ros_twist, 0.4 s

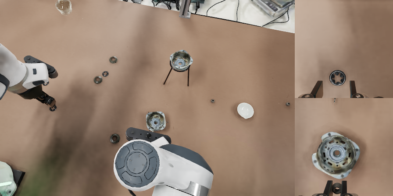R 167 22 100, 1 0 -100, 0 -100 0, 14. L 319 454 56, 0 0 -100, -22 -98 0, 39. Camera 147 1 757, 38 9 -92, 25 -97 0

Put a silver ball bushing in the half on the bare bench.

right_twist: {linear: {x: 0.001, y: 0.000, z: -0.002}, angular: {x: 0.00, y: 0.00, z: 0.00}}
right_gripper: {position: 0.000}
left_twist: {linear: {x: 0.000, y: 0.000, z: 0.000}, angular: {x: 0.00, y: 0.00, z: 0.00}}
left_gripper: {position: 0.039}
